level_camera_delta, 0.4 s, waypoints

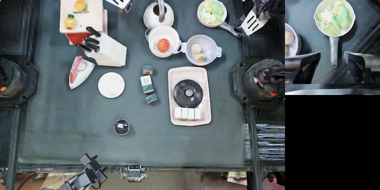R 354 726 421, -28 91 30, 72 -1 70, 50. L -73 710 485, 26 94 20, -72 6 69, 60. Camera 815, 1 98 21, 100 -1 0

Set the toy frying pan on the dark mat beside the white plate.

R489563518499501500499 L500500500
